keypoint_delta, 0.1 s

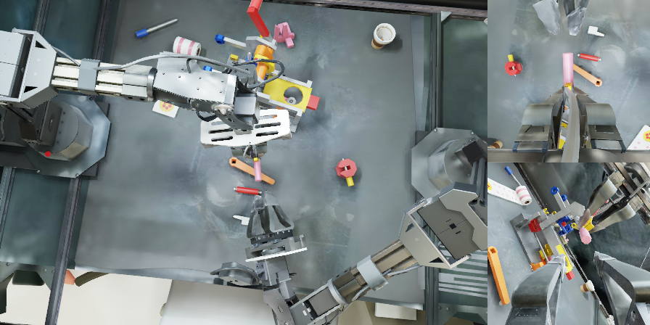R 42 719 66, -24 3 97, 48 -86 15, 30. L 28 707 150, 22 96 -15, -97 21 -7, 3. Camera 919, 1 98 19, 100 -1 0

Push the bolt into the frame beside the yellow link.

R501490503502494501499503499 L500500500504499500496501500
